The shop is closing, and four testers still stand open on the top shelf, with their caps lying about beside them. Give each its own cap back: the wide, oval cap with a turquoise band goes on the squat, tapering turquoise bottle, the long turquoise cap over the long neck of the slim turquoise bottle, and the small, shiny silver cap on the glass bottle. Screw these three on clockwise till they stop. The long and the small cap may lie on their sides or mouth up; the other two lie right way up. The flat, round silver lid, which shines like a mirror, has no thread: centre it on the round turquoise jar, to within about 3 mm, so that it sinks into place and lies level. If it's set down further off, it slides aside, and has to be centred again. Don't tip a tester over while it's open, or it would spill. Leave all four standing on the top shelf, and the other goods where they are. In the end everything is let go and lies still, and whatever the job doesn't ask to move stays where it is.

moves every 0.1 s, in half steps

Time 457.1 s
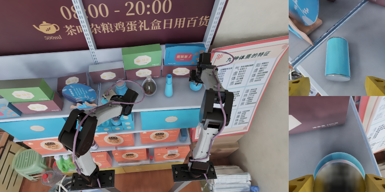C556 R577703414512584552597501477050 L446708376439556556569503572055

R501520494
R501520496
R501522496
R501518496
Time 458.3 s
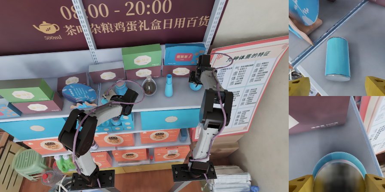C556 R577705415512583554597501477050 L446708376439556556569503572055

R499508492
R499508492
R499508492
R497508492
R499508492
R499508492
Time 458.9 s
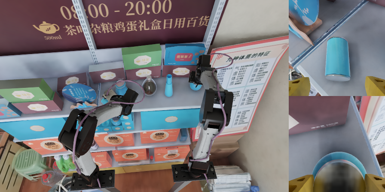C556 R577705415512583554597501477050 L446708376439556556569503572055

R499506492494500501523
R499506492494500501523
R496480481496500499520
R494442481
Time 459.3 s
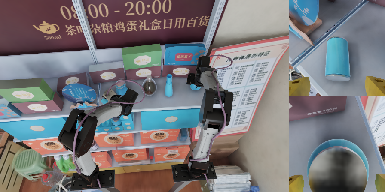C556 R576708411511587548597500477072 L446708376439556556569503572055

R485416474516496500500
R476394467530492502500
R461398471546486502494
R452410484558480503494
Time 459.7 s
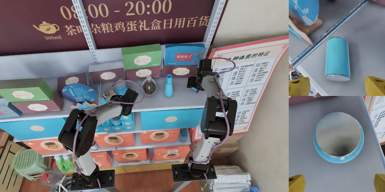C556 R573703400509585552598502480068 L446708376439556556569503572055

R446428499564476504500
R444430513570472505500
R443424521574472503500
R443412523578470502500
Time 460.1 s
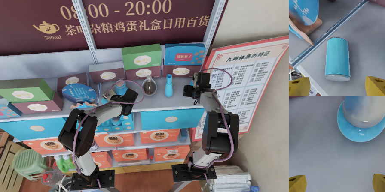C556 R565705393499575567599509491067 L446708376439556556569503572055

R441406523583470500500
R443402521583470500500
R443400517583468500500
R442396515583468498500
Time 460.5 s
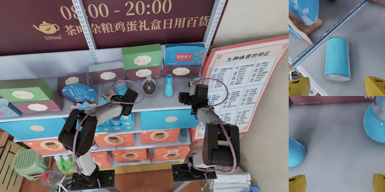C556 R558705388488557581599511506067 L446708376439556556569503572055

R440394513583468498500
R438392508583468496500
R456392517571476497500
R460390513569478497500
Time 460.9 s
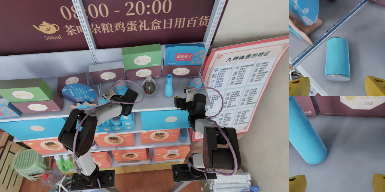C556 R550704386477538590597509521067 L446708376439556556569503572055

R462394511567480496500
R459410503561480498500
R469420506549484498500
R473420507547486498500
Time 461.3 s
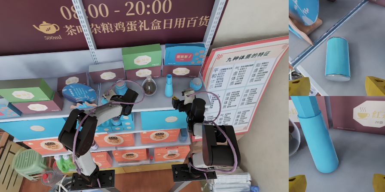C556 R546701384471525592596505528067 L446708376439556556569503572055

R477420507547488498500
R476432501543488497500
R476436501541488497500
R476432501541488497500
